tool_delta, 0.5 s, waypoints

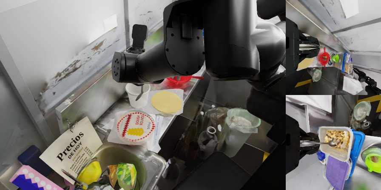R 501 431 1276, -3 83 55, -94 -22 27, 10. L 14 478 716, 17 51 84, 98 1 -20, 9. Camera 740, 0 68 73, 100 0 0

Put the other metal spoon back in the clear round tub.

R501519455474471453490 L555488551491537503491
